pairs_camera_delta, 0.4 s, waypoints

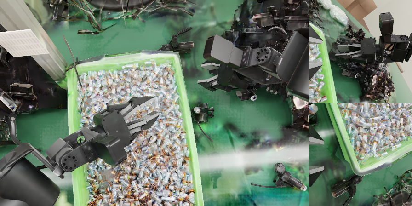R 131 -71 796, -53 2 85, 24 -96 17, 37. L -12 12 710, 79 -45 41, 36 89 28, 30. Camera 860, 0 -26 -97

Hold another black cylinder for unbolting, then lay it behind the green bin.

R: position x=+22 y=+83 z=+7 rotation rx=+8.1 ry=-18.2 rz=-0.3 grip=+1 | L: position x=+4 y=-22 z=-14 rotation rx=+30.1 ry=-9.5 rz=+22.9 grip=+1
